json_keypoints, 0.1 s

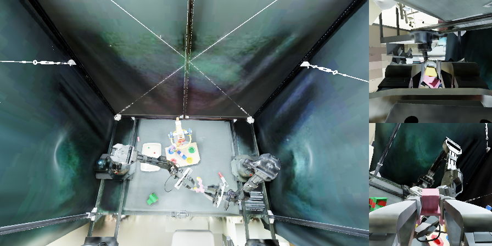R -169 -117 234, 17 97 20, 84 -24 49, 19. L -156 -72 162, -58 -76 -30, 80 -61 1, 16. Camera -218 19 1240, 44 -2 -90, 1 -100 2
{"right": {"points": [-189.0, -232.7, 210.8, -185.6, -112.0, 224.8, -152.6, -121.6, 244.1]}, "left": {"points": [-86.4, 19.2, 197.4, -141.2, -83.2, 162.1, -169.9, -61.3, 161.6]}}

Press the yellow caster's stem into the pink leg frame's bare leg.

{"right": {"points": [-190.3, -233.0, 209.8, -178.5, -114.4, 227.1, -161.9, -119.2, 237.1]}, "left": {"points": [-82.1, 22.3, 189.3, -143.6, -74.5, 152.4, -159.4, -62.3, 152.3]}}
